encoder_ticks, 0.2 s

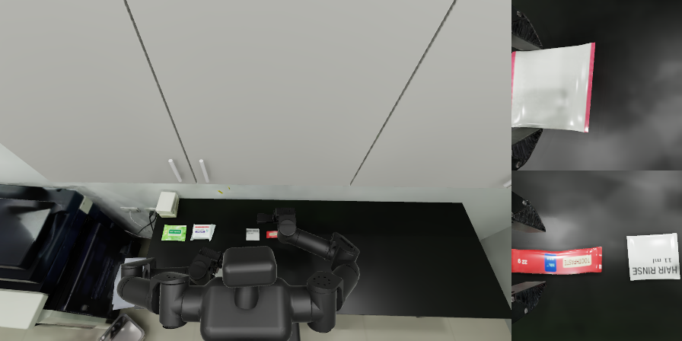R joints -43 -36 69 -112 44 69 93, 401 -144 63, 0 0 -100, 100 -2 0, 61. L joints -30 57 -87 -142 -56 66 -83, 205 173 35, 0 0 -100, -95 33 0, 90. Camera -97 -40 1403, 55 3 -83, 2 -100 -1
1556,1633,2833,779,2547,2829,3112,61,1702,2700,1058,430,1407,2800,1101,90

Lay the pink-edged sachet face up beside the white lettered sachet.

1575,1622,2799,768,2513,2815,3090,101,1705,2700,1085,424,1449,2814,1104,78
